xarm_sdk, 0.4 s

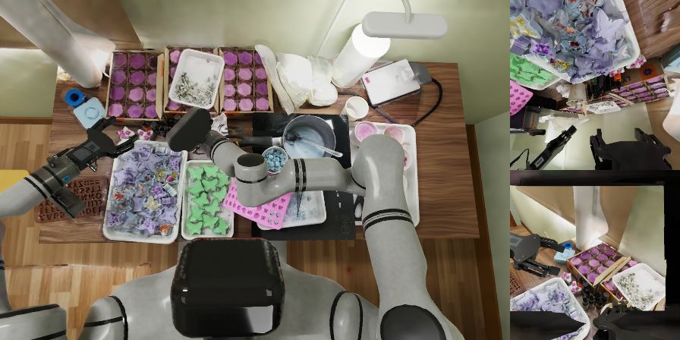R 389 114 157, 53 45 -72, 72 -69 10, 7. L 360 277 177, 70 -58 -42, 64 77 0, 65. Camera 147 -2 896, 16 -7 -98, 0 -100 7
right.set_servo_cartesian([388.6, 113.9, 157.4, 172.2, -43.6, 51.5])
right.set_gripper_position(85)
left.set_servo_cartesian([360.2, 276.5, 177.4, 179.4, 65.1, 139.6])
left.set_gripper_position(844)

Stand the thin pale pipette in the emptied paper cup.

right.set_servo_cartesian([387.7, 110.3, 124.7, 172.6, -43.6, 51.3])
right.set_gripper_position(0)
left.set_servo_cartesian([360.2, 276.6, 177.4, 179.5, 65.1, 139.7])
left.set_gripper_position(850)
